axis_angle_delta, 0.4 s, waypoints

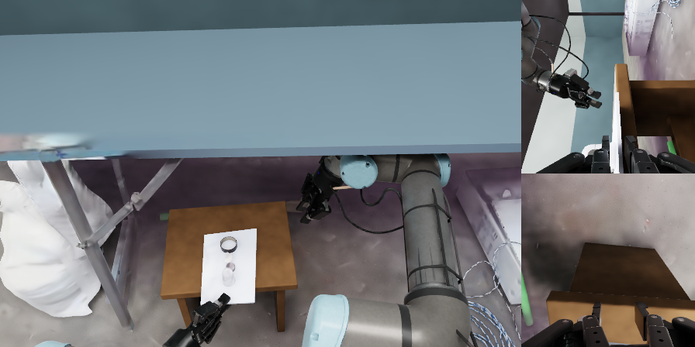R 589 -257 344, 5 46 -89, -99 10 0, 40. L 424 4 300, 59 -81 0, 1 0 -100, 20. Camera -109 38 1233, 69 -18 -70, -28 -96 -3

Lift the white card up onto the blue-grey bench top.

right position: 0.0 0.1 0.1; gripper: 3.9
left position: 0.7 -1.1 -0.2; rotation: 0.07 0.11 -0.99 0.5; gripper: 1.9
